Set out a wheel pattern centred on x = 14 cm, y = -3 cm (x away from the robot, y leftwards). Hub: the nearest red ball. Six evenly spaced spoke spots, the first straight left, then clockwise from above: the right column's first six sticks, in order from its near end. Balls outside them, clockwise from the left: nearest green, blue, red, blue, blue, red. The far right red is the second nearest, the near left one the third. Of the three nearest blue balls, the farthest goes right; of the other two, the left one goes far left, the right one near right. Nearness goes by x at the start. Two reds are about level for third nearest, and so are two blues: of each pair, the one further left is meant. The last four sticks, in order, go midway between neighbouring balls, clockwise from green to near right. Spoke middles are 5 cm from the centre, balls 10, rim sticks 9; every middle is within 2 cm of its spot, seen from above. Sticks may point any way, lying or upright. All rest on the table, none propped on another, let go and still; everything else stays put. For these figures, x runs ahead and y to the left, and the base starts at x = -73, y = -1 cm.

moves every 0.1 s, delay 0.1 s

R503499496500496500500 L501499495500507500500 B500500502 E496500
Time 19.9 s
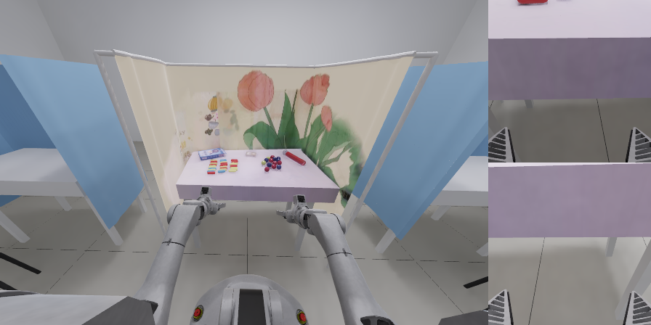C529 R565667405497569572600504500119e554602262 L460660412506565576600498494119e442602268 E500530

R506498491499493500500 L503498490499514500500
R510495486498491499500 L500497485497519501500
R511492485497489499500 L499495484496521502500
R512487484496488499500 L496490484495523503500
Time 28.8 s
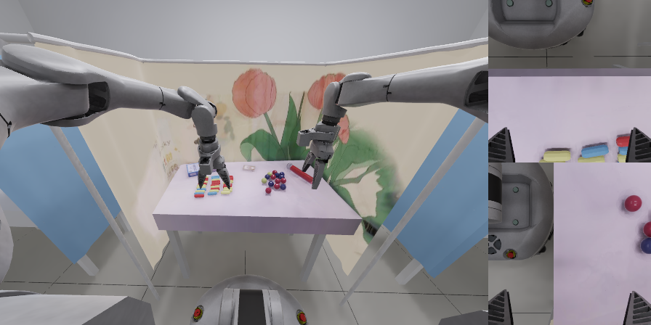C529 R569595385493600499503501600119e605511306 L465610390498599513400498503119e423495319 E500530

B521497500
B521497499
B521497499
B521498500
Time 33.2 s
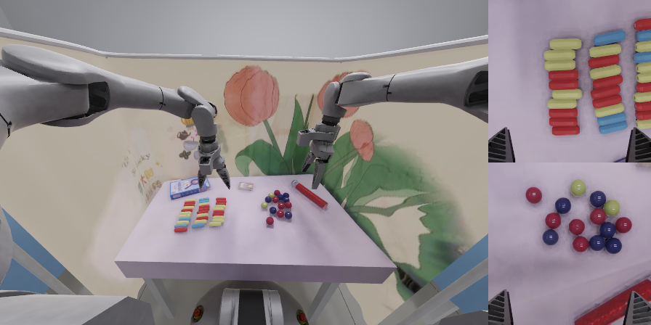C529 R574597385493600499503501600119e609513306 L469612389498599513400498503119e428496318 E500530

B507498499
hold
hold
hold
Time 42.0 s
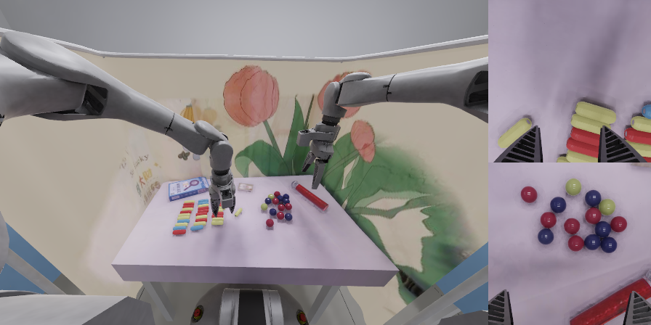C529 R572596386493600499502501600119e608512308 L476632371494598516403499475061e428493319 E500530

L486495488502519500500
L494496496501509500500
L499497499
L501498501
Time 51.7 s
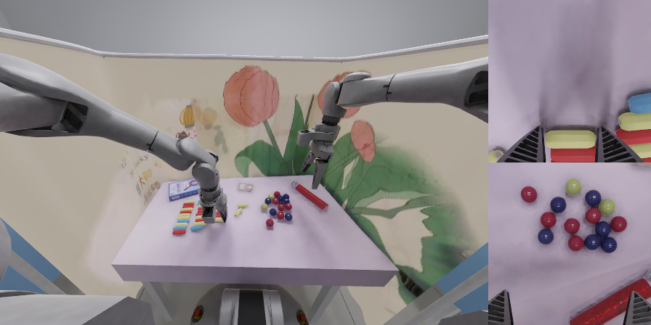C529 R572596386493600499502501600119e608512308 L470642371498597525400498498052e419500318 E500530

L500500500500500500491
L500500500500500500491
L500500500500500500495
L500500500500500500495
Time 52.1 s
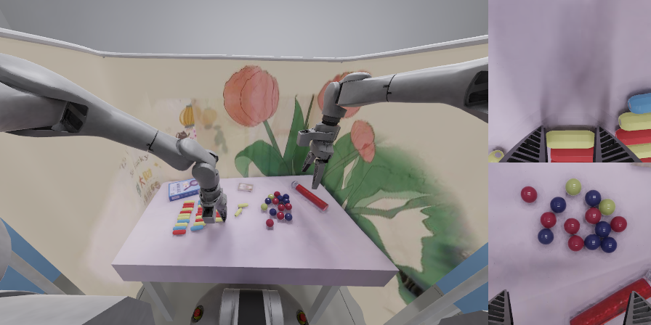C529 R572596386493600499502501600119e608512308 L470642371498597525400498498050e419500318 E500530

L500493500500500500495
L500487500500500500506
L503477501500502500500
L507470502500505500500
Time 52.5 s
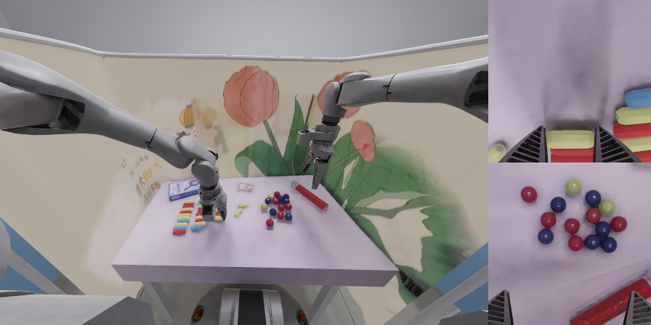C529 R572596386493600499502501600119e608512308 L470639372498597526400498499050e419498317 E500530

L518474510500516500500
L528480517500526500500
L537490523500535501500
L543497526499540501500
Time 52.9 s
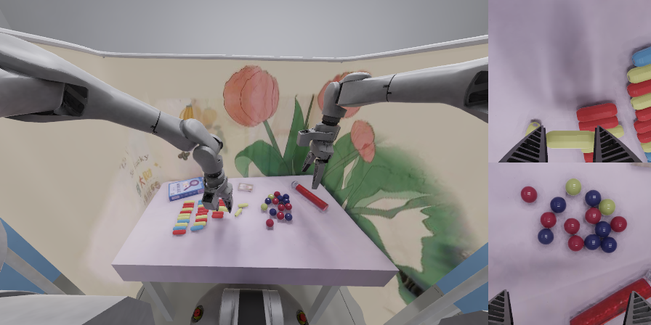C529 R572596386493600499502501600119e608512308 L478630376504596526402499520050e422493317 E500530

L546502523498542501500
L543504521499540502500e543518517
L526505510498524502500e529514511
L524507507497522501500
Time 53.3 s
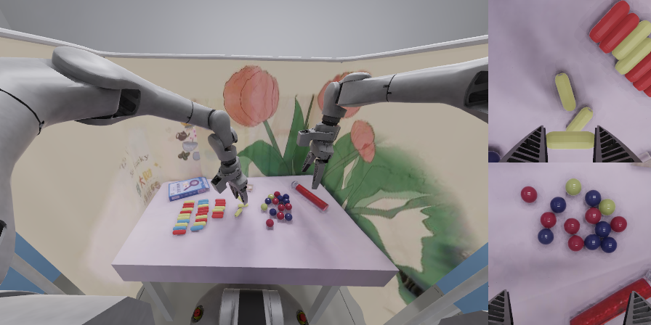C529 R572596386493600499502501600119e608512308 L499628388519596520433497574050e441497323 E500530

L531503516499528501500
L526500510499520500500
L520503506500513500500
L515507508500513500500
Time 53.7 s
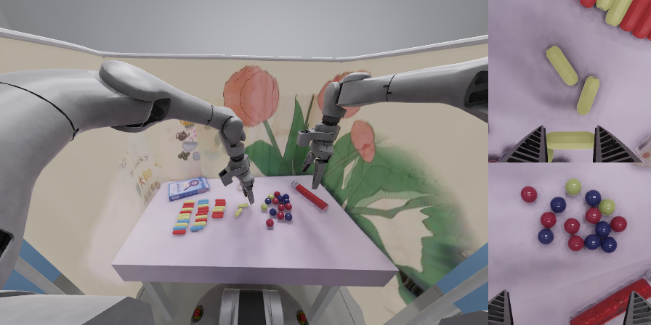C529 R572596386493600499502501600119e608512308 L508629392522597512458498591050e453501325 E500530

L512515504500509500500
L506522501
L501524499
L500522500
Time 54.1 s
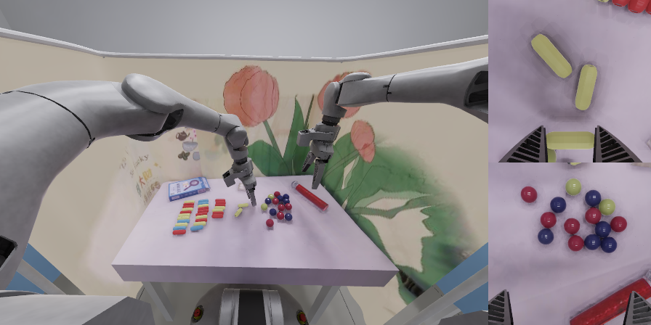C529 R572596386493600499502501600119e608512308 L512635394523597510467498594050e459507326 E500530

L500515500
L500510500
L499505501
L499502501
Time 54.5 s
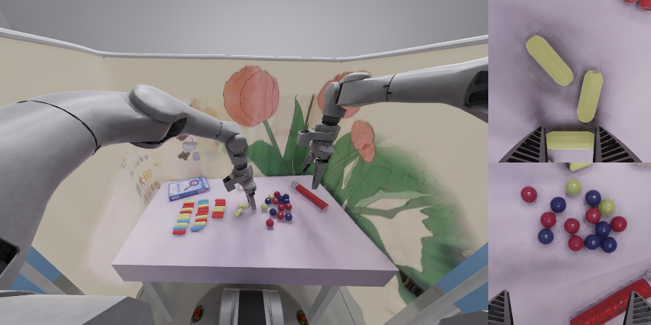C529 R572596386493600499502501600119e608512308 L512641393523597510467498594050e460510326 E500530

hold
hold
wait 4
L500500500500499500514
L500500500500499500511
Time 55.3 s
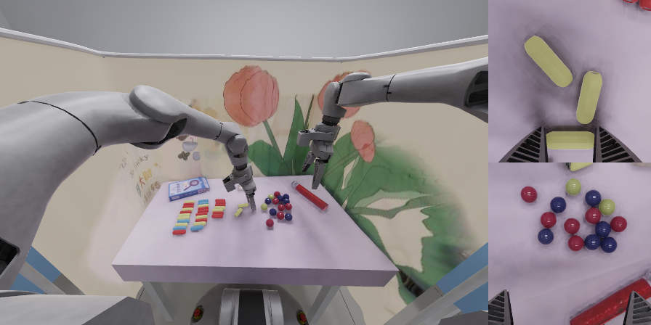C529 R572596386493600499502501600119e608512308 L512641394523597510467498594052e460511327 E500530

L500500499499500500506
hold
hold
hold
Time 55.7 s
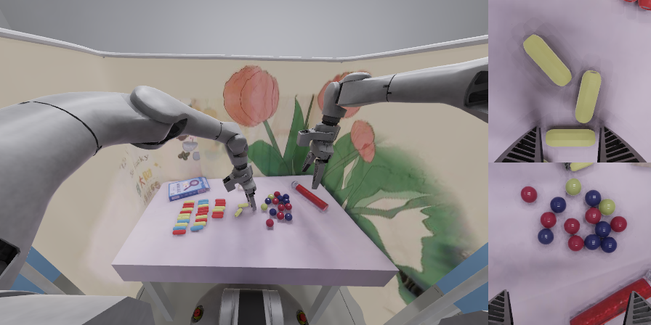C529 R572596386493600499502501600119e608512308 L512641394523597510467498594060e460511327 E500530

L500494499
L500488499
L500478500
L501472501
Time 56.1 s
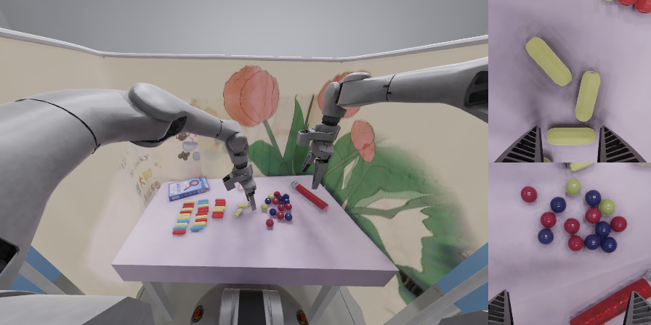C529 R572596386493600499502501600119e608512308 L512640394523597510467498594060e460510326 E500530

L491475497500491500500
L482481492499482500500
L466490487498473501500
L472495490498479501500
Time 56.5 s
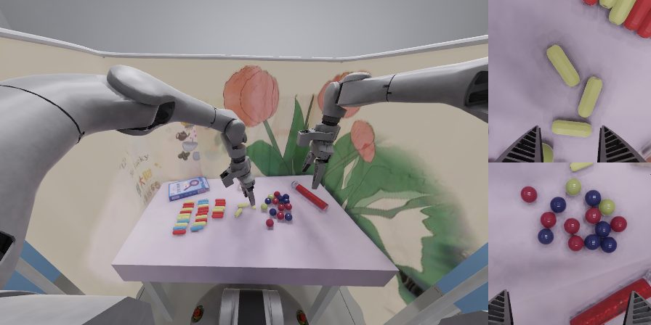C529 R572596386493600499502501600119e608512308 L507631391521597513450499587060e453502325 E500530

L463499486497474502500
L462498484497466501500
L461500484497471502500
L457499483497467502500
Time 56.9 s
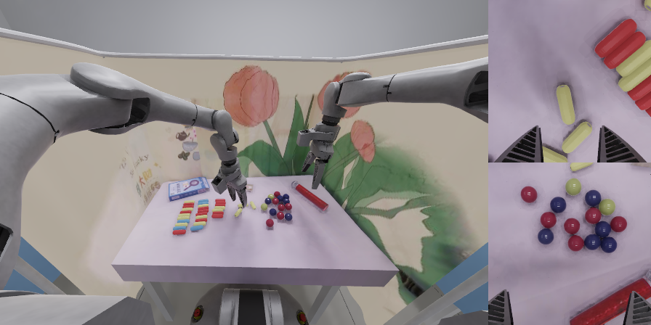C529 R572596386493600499502501600119e608512308 L494631386513598516422500562060e440501324 E500530

L471497491499475501500
L468496492499473501500
L461497485498464501500
L464496489499469502500
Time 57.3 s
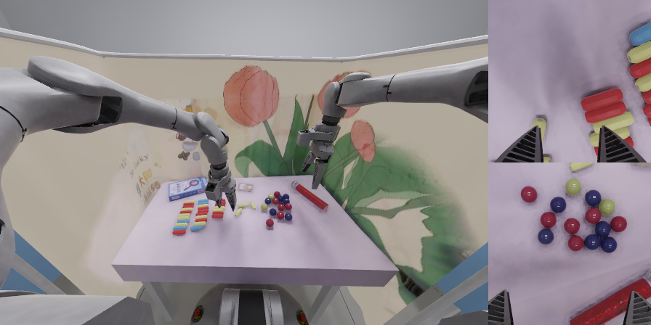C529 R572596386493600499502501600119e608512308 L478631379503599515403499524060e429499321 E500530

L476495494500479501500
L490496499500489500500e487502495
L497497502500496499500e493503498
hold
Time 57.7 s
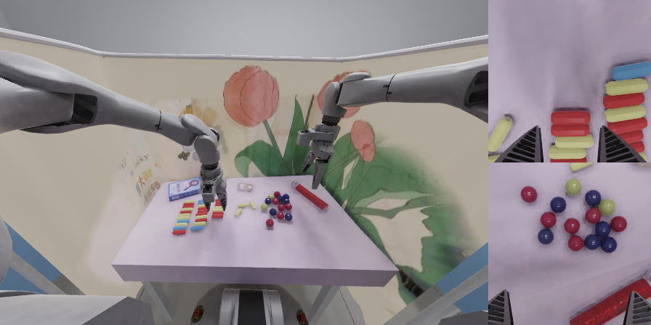C529 R572596386493600499502501600119e608512308 L469630377497599514400498499060e421498318 E500530

hold
hold
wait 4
L500510500
L500520500
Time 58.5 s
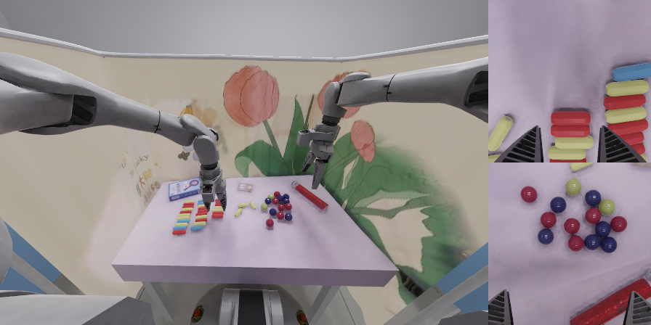C529 R572596386493600499502501600119e608512308 L469631376498599513400499498060e421499319 E500530

L499526501
L499527501
L499520501
L500513501
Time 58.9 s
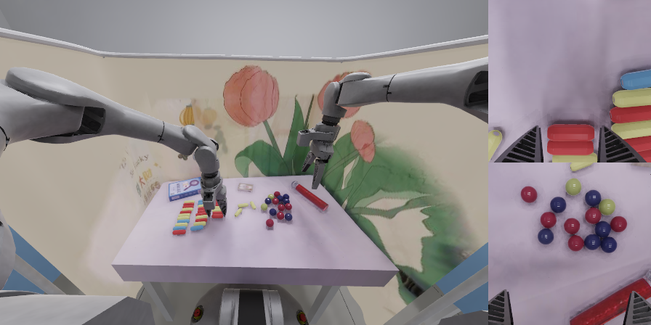C529 R572596386493600499502501600119e608512308 L469639376499599513400499498060e422504320 E500530

L500506502
L500502502
L500500503
L500500503
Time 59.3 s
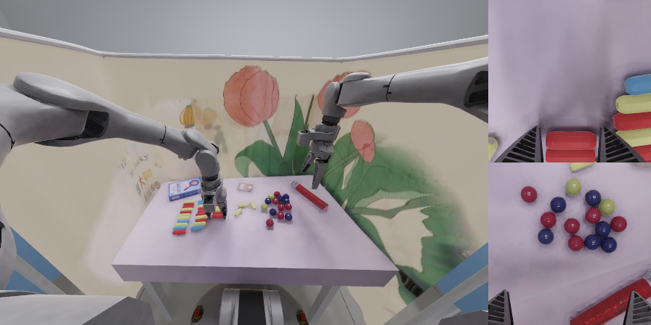C529 R572596386493600499502501600119e608512308 L469642376499599513400499498060e422505321 E500530

L499500503
L499500503
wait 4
L500500500501500500495
L500500500500500500495
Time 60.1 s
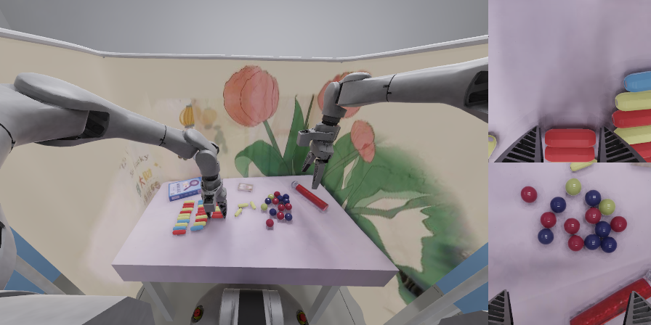C529 R572596386493600499502501600119e608512308 L469642377498599514400498498058e422505321 E500530

L500500499500501500491
L501500498500501500491
L501500498500500500491
L500500499500500500491
